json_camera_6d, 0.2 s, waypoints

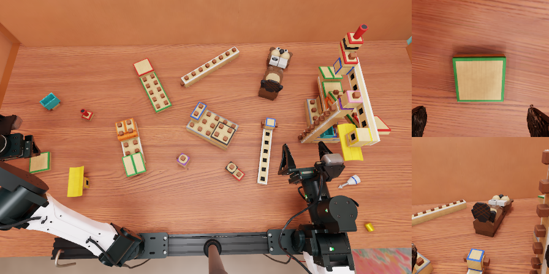R 262 29 635, -11 -92 38, 99 -6 13, 96. L -563 54 731, -2 32 95, 98 -16 8, 82. Camera 796, 0 -34 -94
{"right": {"position": [0.262, 0.029, 0.635], "rotation": [0.095, -0.387, -0.917, 0.989, -0.065, 0.130], "gripper": 0.096}, "left": {"position": [-0.563, 0.054, 0.731], "rotation": [-0.179, -0.935, 0.307, 0.984, -0.164, 0.077], "gripper": 0.082}}

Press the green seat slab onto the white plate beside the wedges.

{"right": {"position": [0.262, 0.029, 0.635], "rotation": [0.097, -0.387, -0.917, 0.989, -0.065, 0.132], "gripper": 0.096}, "left": {"position": [-0.562, 0.060, 0.741], "rotation": [-0.190, -0.926, 0.327, 0.982, -0.177, 0.069], "gripper": 0.084}}
